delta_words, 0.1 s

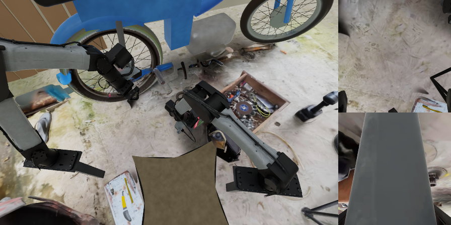R 96 860 435, 45 83 34, -66 5 75, 61. L -216 565 431, 15 97 17, 75 0 -66, 97. Camera 1034, -5 87 49, 100 6 0

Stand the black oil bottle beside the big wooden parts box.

R right 15 up 6 away 26 tipaway 4 cw 2 tipright 2 close 40 L left 7 down 3 near 3 tipaway 0 open 1
